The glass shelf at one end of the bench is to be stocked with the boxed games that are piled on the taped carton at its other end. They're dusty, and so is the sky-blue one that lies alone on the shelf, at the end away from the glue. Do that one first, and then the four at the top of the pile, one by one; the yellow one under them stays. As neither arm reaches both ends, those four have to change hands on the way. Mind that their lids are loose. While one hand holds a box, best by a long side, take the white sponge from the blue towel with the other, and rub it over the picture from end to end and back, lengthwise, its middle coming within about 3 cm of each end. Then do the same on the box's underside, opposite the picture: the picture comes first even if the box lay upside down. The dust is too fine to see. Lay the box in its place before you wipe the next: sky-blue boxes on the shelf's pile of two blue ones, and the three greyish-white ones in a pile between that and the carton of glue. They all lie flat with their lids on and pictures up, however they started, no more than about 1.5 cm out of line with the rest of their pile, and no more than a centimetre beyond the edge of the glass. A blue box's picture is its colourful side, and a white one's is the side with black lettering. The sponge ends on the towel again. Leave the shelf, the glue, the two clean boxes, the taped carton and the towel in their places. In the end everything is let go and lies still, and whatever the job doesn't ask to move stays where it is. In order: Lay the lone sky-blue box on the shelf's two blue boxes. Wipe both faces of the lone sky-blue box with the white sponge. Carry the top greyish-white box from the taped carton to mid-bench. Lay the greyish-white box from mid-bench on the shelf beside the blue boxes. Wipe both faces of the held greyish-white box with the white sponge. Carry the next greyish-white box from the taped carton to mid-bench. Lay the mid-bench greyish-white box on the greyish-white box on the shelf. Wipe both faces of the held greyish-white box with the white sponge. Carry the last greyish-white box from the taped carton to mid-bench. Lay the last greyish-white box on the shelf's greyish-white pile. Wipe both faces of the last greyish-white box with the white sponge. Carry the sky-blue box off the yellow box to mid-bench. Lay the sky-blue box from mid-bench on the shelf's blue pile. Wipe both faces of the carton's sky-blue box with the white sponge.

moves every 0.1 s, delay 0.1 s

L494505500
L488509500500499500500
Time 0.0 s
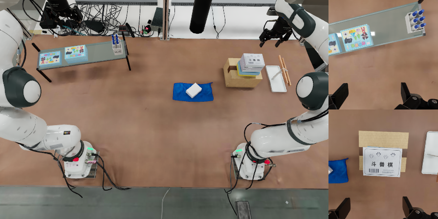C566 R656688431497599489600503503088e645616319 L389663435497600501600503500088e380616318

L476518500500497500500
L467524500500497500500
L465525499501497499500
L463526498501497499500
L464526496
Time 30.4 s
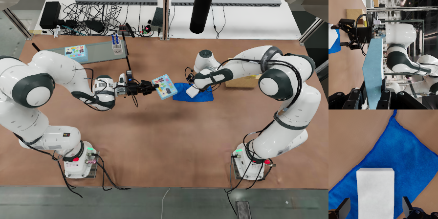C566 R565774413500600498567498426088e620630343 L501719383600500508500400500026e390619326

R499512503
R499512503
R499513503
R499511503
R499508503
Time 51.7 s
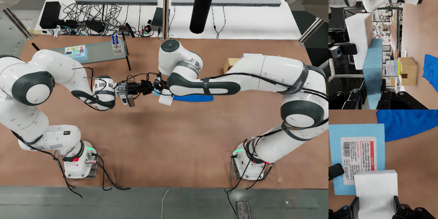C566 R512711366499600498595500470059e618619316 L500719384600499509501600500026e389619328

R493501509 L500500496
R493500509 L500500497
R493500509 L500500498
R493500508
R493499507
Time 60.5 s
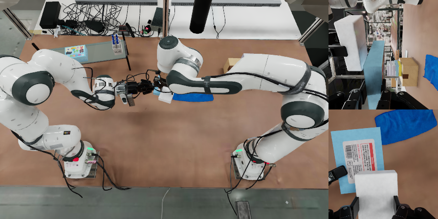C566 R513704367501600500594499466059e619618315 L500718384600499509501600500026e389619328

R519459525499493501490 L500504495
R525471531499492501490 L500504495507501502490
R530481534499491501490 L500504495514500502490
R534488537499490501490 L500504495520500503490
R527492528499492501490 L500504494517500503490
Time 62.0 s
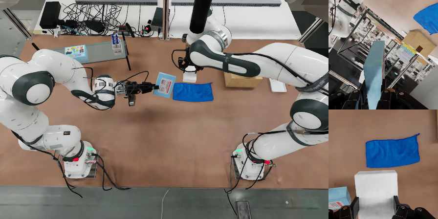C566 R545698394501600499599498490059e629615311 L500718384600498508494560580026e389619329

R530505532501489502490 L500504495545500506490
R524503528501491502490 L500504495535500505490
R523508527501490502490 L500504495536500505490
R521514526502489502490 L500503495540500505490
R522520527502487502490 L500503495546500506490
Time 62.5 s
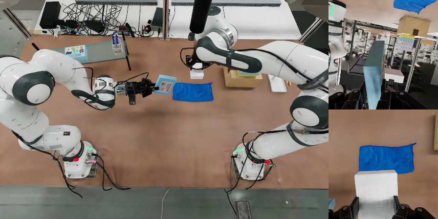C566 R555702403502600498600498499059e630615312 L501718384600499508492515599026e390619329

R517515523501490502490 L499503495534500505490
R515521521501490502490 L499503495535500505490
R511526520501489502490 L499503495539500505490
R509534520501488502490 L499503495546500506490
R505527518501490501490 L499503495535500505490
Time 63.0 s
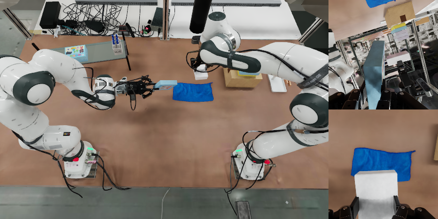C566 R562712407501600499599499510059e631615313 L501719384600499508492465593026e390619329

R502531517501490501490 L500502494536500505490
R500533516501490501490 L500502494539500505490
R500539516501489501490 L499502494545500506490
R500532516501491501490 L499502494535500505490
R499534516501490500490 L499502495536500505490
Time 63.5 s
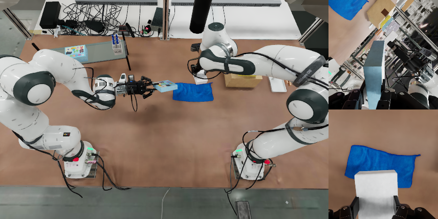C566 R564726408500600499598500519059e630616317 L501719384600499508494425565026e390620328

R498536516502490500490 L499502495539500505490
R498540516502489500490 L498501494545500506490
R499533516502490500490 L498501494535500505490
R499535516502490499490 L498501494529500504490
R499537517502489499490 L498501494524500504490
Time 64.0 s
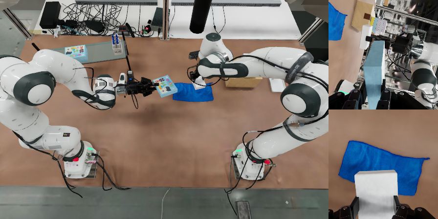C566 R564741408499600498596502527059e628618323 L501719384600499508497403524026e390619328

R499541517503488499490 L498502494523500504490
R498534517503490499490 L498502494518500503490
R498536517502490499490 L498502493511500502490
R498538517502490499490 L498502493506500502490
R498541517502490500490 L498503493504500502490
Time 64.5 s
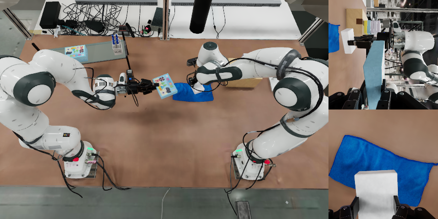C566 R564755408499600498594501535059e625622330 L501718385600499508499400503026e390619328

R498541517502491500490 L498503493503500502490
R498538516502492499490 L498503494502500502490
R498532516502494499490 L498503494
R497525516503494499490 L498503494
R496519517503495499490 L498503494
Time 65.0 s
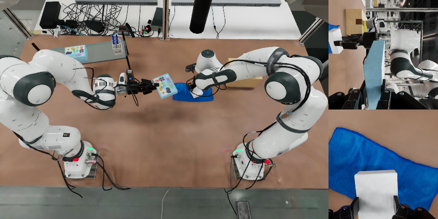C566 R565769408499600497592502539059e622626338 L501718384600499508499400502026e390619328

R496515516503495499490 L498503494
R496512516503496499490 L498503494
R496511516503496499490 L497503494
R496511516502497499490 L497503496
R496509515502497499490 L497502497
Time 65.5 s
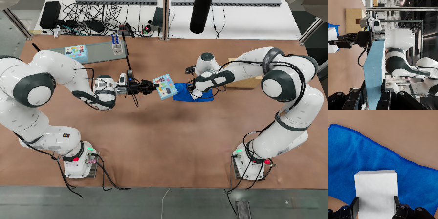C566 R565774408499600498591502540059e621628341 L501718383600499508499400501026e391619327

R495509515502497499490 L498502499
R494509516503496499490 L498502500
R494507516503496499490 L499503500
R494505516503496499490 L499503500
R495503516503497499490 L499503500
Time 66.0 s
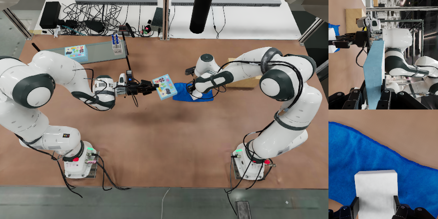C566 R565777408499600497591502541059e620629342 L501718383600500508500400501026e391619326

R495502516503497499490 L499503500
R495502516503497499490 L499503500
R495502516503497499490 L499503500
R495502516503497499490 L499502500
R495502515502497499490
R495502515502497499490
R495502515502497499490
R495502515502497499490
R495502515502497499490
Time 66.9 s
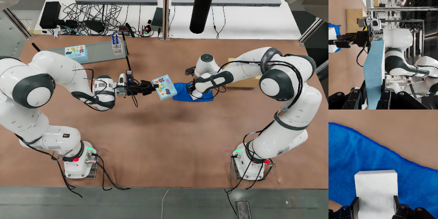C566 R565777409498600498591502541059e620630342 L500719383600500508500400501026e391619326

R495502514502497499490
R496503511501497499490
R497502506
R499501503
hold
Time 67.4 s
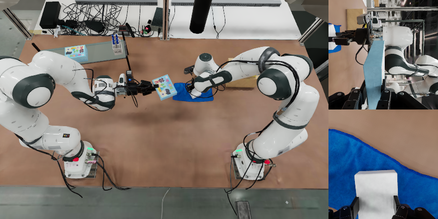C566 R564777412499600499591501542059e619631344 L500719383600500508500400501026e391619326

hold
hold
hold
hold
hold
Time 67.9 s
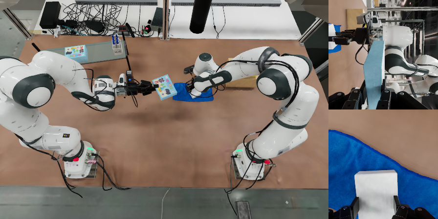C566 R564777412499600500590501543059e619631344 L500719383600500508500400501026e391619326

hold
hold
hold
R500500500500501500529 L494500505500498500490
R500500500500501500530 L488500510500496500490
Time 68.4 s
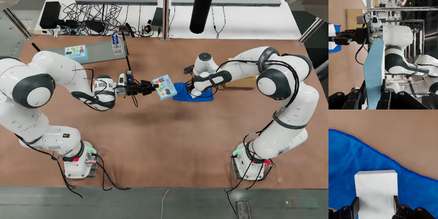C566 R564777412500600499590501544059e619631344 L500719383600500508500400501026e391619326

R500500500500501500530 L476499519500491500490
R500500500500500500523 L466499525500488500490
R500500499500500500510 L463498525501488500490
R500495499 L460497524501487500490
R500489499 L459496524501487499490
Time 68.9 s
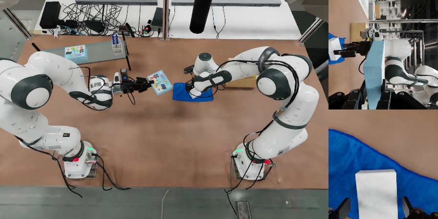C566 R564777412500600499590501543088e619631344 L492719391598501519501400501026e389618324

R500484500 L458496524500487498490
R502471499 L456495524500487498490
R503459498501501500500 L455495524501486498490
R505450496 L455494524501486498490
R509445495500503501500 L456494522501487498490
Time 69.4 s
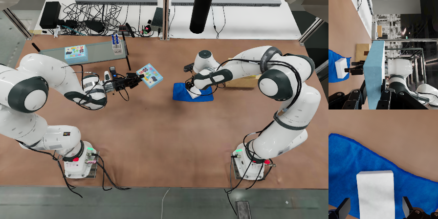C566 R564772414501600500590499544088e620629342 L477720402593503536502400501026e387616319

R513444493499504502500 L456493521501487497490
R516445492499504502500 L456493521501487497490
R514461492499503503500 L468494514501491497490
R518464492499504503500 L468495513501492498490
R522465491499505503500 L466495514501491498490
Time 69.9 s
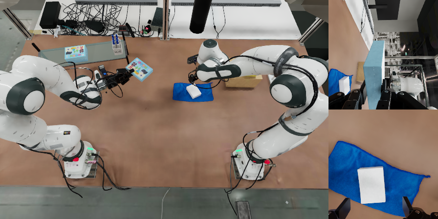C566 R568754416502600501591498541088e625622332 L462719411586502551502400501026e386615315

R526461491499506502500 L460495518501489498490
R522468491499505502500 L468495513501491498490
R523465491499505503500 L467496512501491498490
R524464491499505503500 L465496513501490498490
R528461493499506503500 L459496515501489498490
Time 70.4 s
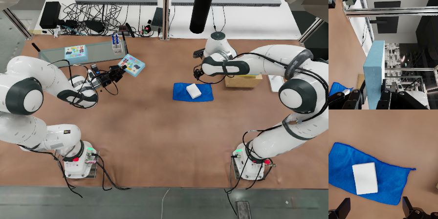C566 R575742416502600500593498536088e629619325 L450718417580502561501400502026e384615314

R523469493500505503500 L468496511502492499490
R524468493500505503500 L466496511502491499490
R526467492500505503500 L464496512502491499490
R530465493499506503500 L458496514501489499490
R524472493499505503500 L467497510501492499490
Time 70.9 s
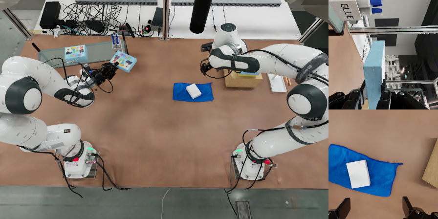C566 R584730417502600500595498530088e633616318 L437718423572502570501400501026e383615313

R526472494500505503500 L465497510501491499490
R528472495500505503500 L463498510501491499490
R533470496500506503500 L457498512501489499490
R525476495499505504500 L466498508501492500490
R528477496500505504500 L465499508501491500490
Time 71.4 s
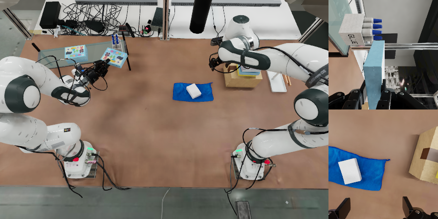C566 R596720418503600500597497524088e636614311 L423717428563501578500400501026e382615312

R530478497500505504500 L463499508501491500490
R536477499500506503500 L457499510500489500490
R527482497500505503500 L466499507500492500490
R530483498500505503500 L464499507500492500490
R532484499500505503500 L462500508500491500490
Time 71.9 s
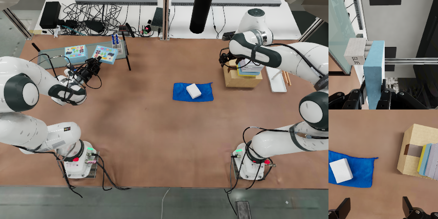C566 R609713419503600500598498518088e639614306 L409716433553500585500400500026e380615312

R539483500500506503500 L456500509500489500490
R530486500500504503500 L466500507500492501490
R532488500500504503500 L465500507500492501490
R534489500500504503500 L462500508500491501490
R540490501500505503500 L455500510500490501490
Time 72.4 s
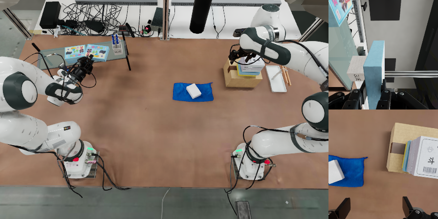C566 R621710420502600500599498512088e641613305 L396716435544500590499400500026e379615312

R531491500501504502500 L464500508500492501490
R533491501501504502500 L463501509500492501490
R534491501501505502500 L461501509499491501490
R541491501501505502500 L455502511499490501490
R533492500501504501500 L464502509499492501490
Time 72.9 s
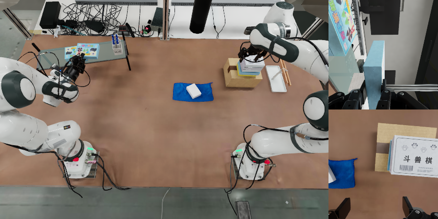C566 R635708422501600499600499506088e643613304 L382715437533500594499400500026e378615312

R535492501501504501500 L463505510500492501490
R535492501500504501500 L462509510500492501490
R537491502500504501500 L461513511499492501490
R530493502 L468514510499494500490
R523495502 L473520512499495500490
